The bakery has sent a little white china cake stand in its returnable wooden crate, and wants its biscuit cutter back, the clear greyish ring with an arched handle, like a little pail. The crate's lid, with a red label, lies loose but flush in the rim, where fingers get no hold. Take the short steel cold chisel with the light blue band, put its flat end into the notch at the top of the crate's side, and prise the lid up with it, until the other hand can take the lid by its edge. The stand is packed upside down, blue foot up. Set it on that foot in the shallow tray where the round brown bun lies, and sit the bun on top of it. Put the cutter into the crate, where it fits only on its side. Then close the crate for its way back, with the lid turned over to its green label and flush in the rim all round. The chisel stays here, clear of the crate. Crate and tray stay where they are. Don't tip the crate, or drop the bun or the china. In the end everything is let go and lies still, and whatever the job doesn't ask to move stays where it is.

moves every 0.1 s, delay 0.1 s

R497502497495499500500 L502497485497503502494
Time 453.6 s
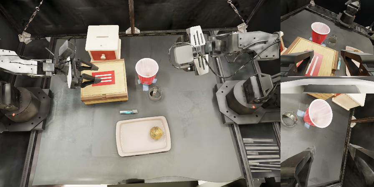C564 R527647353447576538476443579062 L457664343590541516470530590062

R495503494490498500500 L503493471495506505494
R493502495488498500500 L506488462495508505500
R490498494486498502500 L509489461496507508493
R488497493485497504500 L511493461497506511493
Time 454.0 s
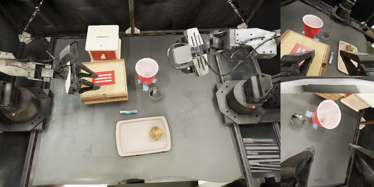C564 R527650350448581528471453583062 L457664333588547508472536589056

R488495494487498505500 L510496466497505511500
R487495493485498506500 L512505468497500514493
R485496490483497507500 L513513469499496517494
R488494495488499507500 L511508478503499511500
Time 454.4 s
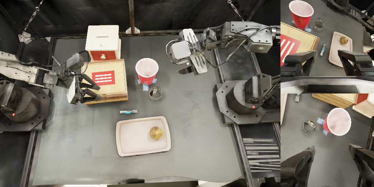C564 R524652347446584510467468588062 L460666321579562503468536588047

R487494494488499508500 L511512484506498511494
R486496491486497510500 L513519488507493512494
R485498491483498511500 L514527486511491514489
R487500492483499511500 L514526488513492512492
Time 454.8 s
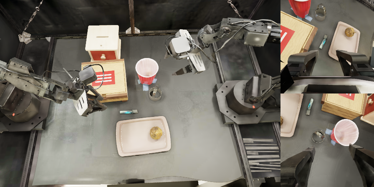C564 R520652344439579494464479591062 L463674315566575511456525586038

R491500494487500508500 L512516494510495507495
R493501494489501507500 L510513497509495504500
R493500495491501507500 L510512499508495503500
R493501496492501507500 L509511498508496503500
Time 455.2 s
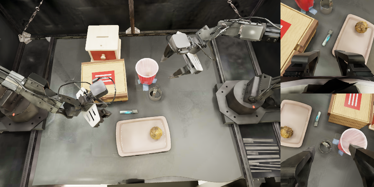C564 R517653341433572482464489593062 L465683313555580525447510584032

R494500497493501506500 L509508497506497502500
R496500498494501505500 L508505497505497501500
R497499499495501503500 L507501498504498500500
R496499498495502504500 L506497498
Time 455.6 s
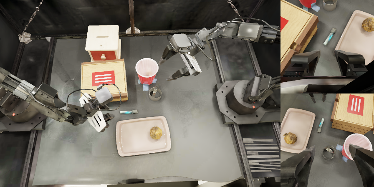C564 R515653339429566476463494593062 L467688312550580533443502582032

R495500497493502506500 L505494499
R494500496493501507500 L505493499
R493500497492502507500 L505493499
R494499498493502506500 L505493498
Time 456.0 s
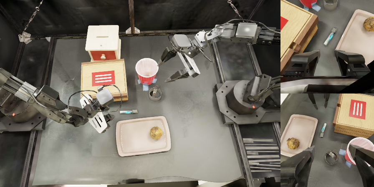C564 R514654337425560472463498593062 L467689312549580534443501582032

R497499499496502504500 L504494498
R499498501497502502500 L502496499
R499498501 L501498500
R500498501 L501498500
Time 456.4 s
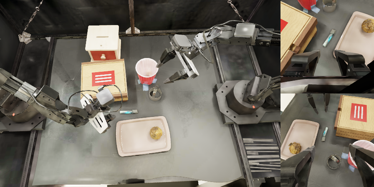C564 R513654337423556470464501593062 L468688312550579534443501582032

R500498502
hold
hold
hold
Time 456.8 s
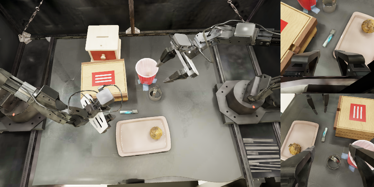C564 R513654337422556471466501594062 L468688312550579534443501582032

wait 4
L509510505500498498500
L516520511501494497500
L521529515503493498509
L522531518504493499509
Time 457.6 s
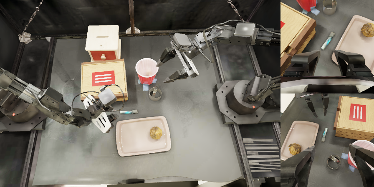C564 R513654337422555471466502594062 L472690313552577536439503579033

L515522513503496500506
L511520511502496500500
L511519510502496499500
L510519511502496500500
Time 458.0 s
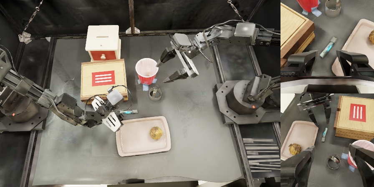C564 R513654337422555471466502594062 L477697317551575542435503576040

L505514508
L503513506
L501513505
L500514505
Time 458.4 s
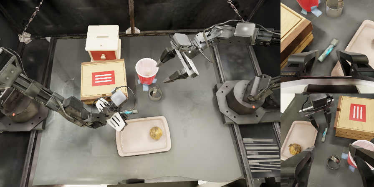C564 R513654337422555471466502594062 L480702319550575544433502574040

L499511505
L499510505
L499511504
L499512505
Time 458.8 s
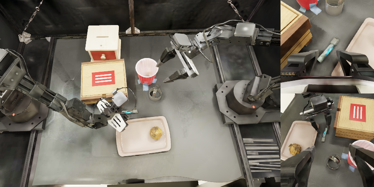C564 R513654337422555471466502594062 L481704319550575543433502574040

L499512505
L498510504
L499506504
L498505504
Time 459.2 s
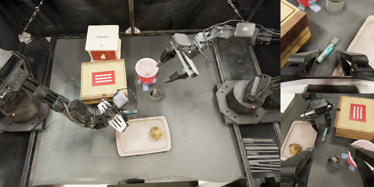C564 R513654337422555471466502594062 L481707319550575543433502574040

L498505504
L498504504
L497504503
L497504503
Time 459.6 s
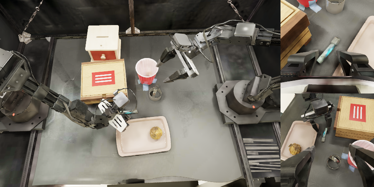C564 R513654337422555471466501594062 L481707320550575544433502574040

L497503502
L498503501
L498502500
L498501499
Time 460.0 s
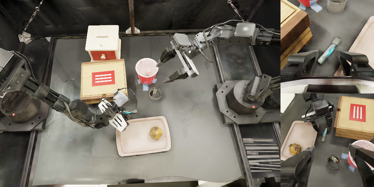C564 R513654337422555471466501594062 L481707320550575544432502574040

L498501499
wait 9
L499501500500499500460
L500500500500500499460
L500501501500500500474
L500501502500499500489
